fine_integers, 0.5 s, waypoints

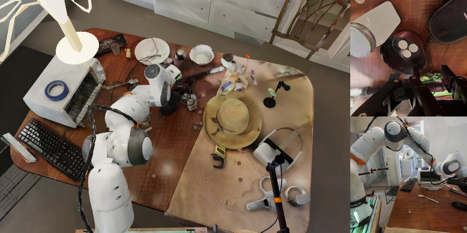R 770 -164 93, 28 -28 -92, 9 96 -26, 37. Camera 39 -172 1251, 45 1 -89, -1 -100 -1
76998,-16406,9255,782,28191,-3938,3658

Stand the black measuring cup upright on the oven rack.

78581,-17826,3770,749,28182,-3945,3630
